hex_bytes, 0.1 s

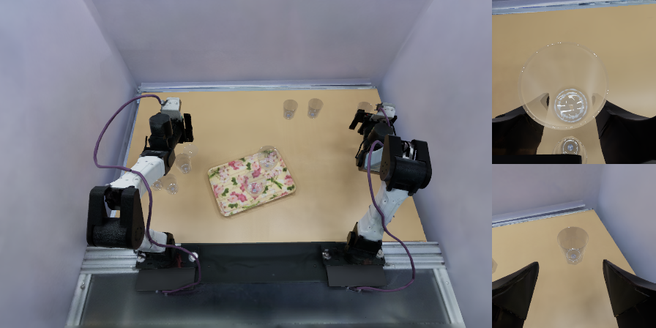R 463 827 658, 25 4 97, 97 0 -25, 83. L -244 783 584, 6 39 92, 100 0 -7, 57. Camera 948, -1 88 48, 100 1 0

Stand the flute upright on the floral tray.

80080080080080080000483982878B7F87A1802CD9
